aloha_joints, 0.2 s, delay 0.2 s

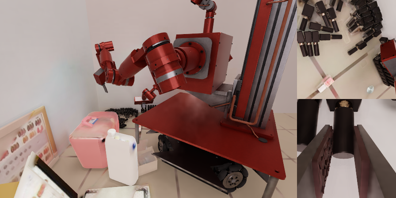R joints -40 109 140 19 45 -64 126, 590 -262 77, 51 -51 -69, 71 71 -1, 15. L joints -152 -108 116 -56 -28 88 -46, 610 80 340, 27 -43 -86, 7 -88 47, 94. Camera -204 735 611, 55 -76 -34, -81 -59 0
[-2.648, -1.886, 2.020, -0.971, -0.481, 1.545, -0.803, 1.00, -0.704, 1.898, 2.448, 0.338, 0.790, -1.114, 2.190, 0.16]

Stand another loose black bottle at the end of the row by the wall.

[-2.648, -1.886, 2.020, -0.971, -0.481, 1.545, -0.803, 1.00, -0.689, 1.862, 2.420, 0.428, 0.780, -1.144, 2.255, 0.00]
